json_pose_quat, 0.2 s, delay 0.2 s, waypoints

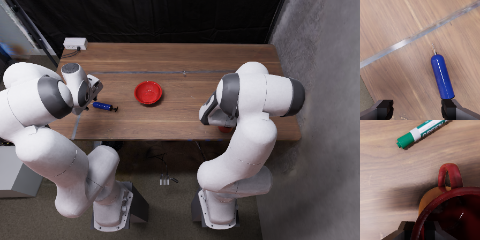R 373 -291 64, 0 0 -100, -16 -99 0, 10. L 439 391 140, 3 5 -100, 87 -49 0, 53. Camera -179 -43 1112, 47 -2 -88, -2 -100 2
{"right": {"position": [0.373, -0.291, 0.064], "rotation": [0.000, 0.997, -0.082, -0.002], "gripper": 0.010}, "left": {"position": [0.439, 0.391, 0.140], "rotation": [0.016, -0.864, -0.503, -0.026], "gripper": 0.053}}

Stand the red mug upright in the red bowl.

{"right": {"position": [0.372, -0.291, 0.075], "rotation": [-0.003, 0.997, -0.082, -0.003], "gripper": 0.000}, "left": {"rotation": [0.017, -0.864, -0.503, -0.025], "gripper": 0.054}}
